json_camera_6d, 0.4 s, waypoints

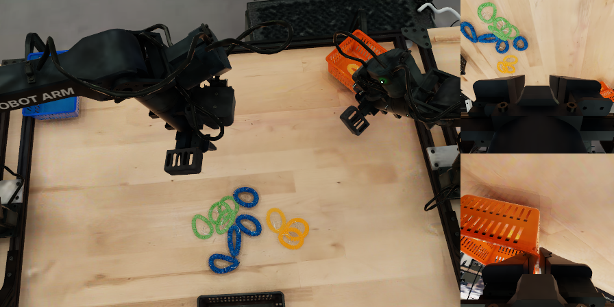R 277 -137 882, -28 -28 92, -70 72 1, 3. L -31 -29 690, 43 36 83, 10 -93 35, 33. Camera 834, -1 -35 -94
{"right": {"position": [0.277, -0.137, 0.882], "rotation": [0.662, 0.635, 0.399, -0.695, 0.719, 0.009], "gripper": 0.003}, "left": {"position": [-0.031, -0.029, 0.690], "rotation": [-0.898, 0.068, 0.435, 0.100, -0.931, 0.351], "gripper": 0.033}}

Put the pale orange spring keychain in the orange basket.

{"right": {"position": [0.278, -0.133, 0.895], "rotation": [0.663, 0.633, 0.399, -0.692, 0.721, 0.006], "gripper": 0.034}, "left": {"position": [-0.031, -0.029, 0.690], "rotation": [-0.898, 0.069, 0.435, 0.099, -0.931, 0.352], "gripper": 0.034}}
